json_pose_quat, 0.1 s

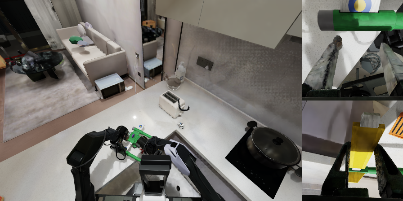R 308 -8 79, 31 -14 -94, 43 90 1, 29. L 283 227 105, 1 0 -100, -41 -91 -1, 55. Camera -50 2 966, 70 3 -72, 4 -100 0
{"right": {"position": [0.308, -0.008, 0.079], "rotation": [0.171, 0.217, 0.960, -0.036], "gripper": 0.029}, "left": {"position": [0.283, 0.227, 0.105], "rotation": [0.002, -0.977, 0.211, -0.003], "gripper": 0.055}}

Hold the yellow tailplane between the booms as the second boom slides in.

{"right": {"position": [0.313, -0.011, 0.080], "rotation": [0.171, 0.217, 0.960, -0.038], "gripper": 0.017}, "left": {"gripper": 0.056}}
